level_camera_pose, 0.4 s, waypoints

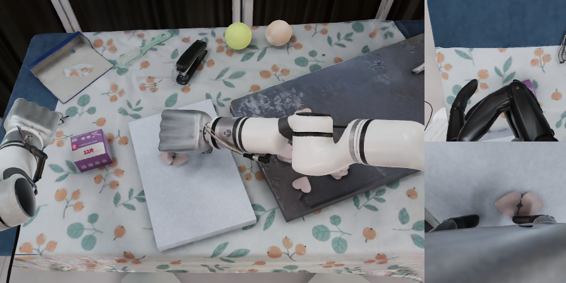R -99 702 398, 1 99 10, -99 0 13, 45, tips -14 92 126, -24 130 141, -27 82 85, -45 82 84, -55 84 61. L -387 635 366, -12 99 -13, 6 13 99, 54, tips 32 86 125, 48 131 135, 39 81 78, 58 80 75, 65 81 52. Camera 740, -6 86 51, 100 7 0
R475676350501599510401500513045t500500500i500500500m500500500r500500500l500500500 L403659341488599487506513599054t500500500i500500500m500500500r500500500l500500500

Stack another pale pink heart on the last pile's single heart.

R476676347501599510401500513045 L403659341488598487506513599055t500501499
